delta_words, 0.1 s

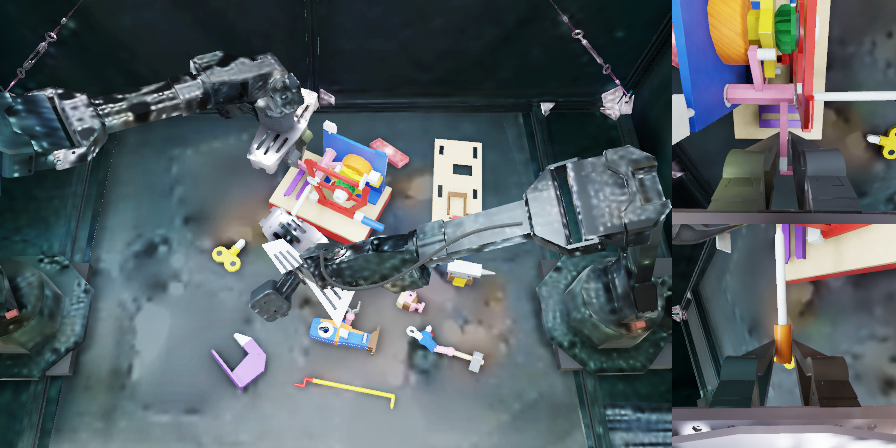R -77 858 413, -47 71 53, 64 69 -35, 15. L -62 851 551, 8 100 -2, -46 2 -89, 6. Camera 961, 1 89 45, 100 -1 0

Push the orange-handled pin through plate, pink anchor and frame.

R left 1 up 3 tipaway 0 close 15 L right 0 close 3
